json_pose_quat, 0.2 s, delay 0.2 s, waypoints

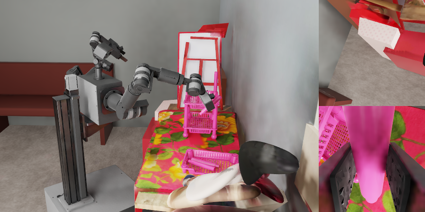R 486 -550 307, 63 29 -72, -17 -85 -49, 22. L 484 407 438, 78 3 -63, -30 -86 -42, 86. Base. Head -47 33. Camera -757 -1815 947, 54 77 -34, 82 -58 0
{"right": {"position": [0.486, -0.550, 0.307], "rotation": [0.216, -0.913, 0.162, -0.304], "gripper": 0.022}, "left": {"position": [0.484, 0.407, 0.438], "rotation": [0.129, -0.870, 0.236, -0.413], "gripper": 0.086}, "base": [0.000, 0.000, 0.000], "head": [-0.819, 0.580]}

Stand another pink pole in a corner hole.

{"right": {"position": [0.566, -0.493, 0.351], "rotation": [0.136, -0.875, 0.014, -0.464], "gripper": 0.017}, "left": {"position": [0.485, 0.408, 0.438], "rotation": [0.130, -0.870, 0.237, -0.413]}, "head": [-0.816, 0.578]}
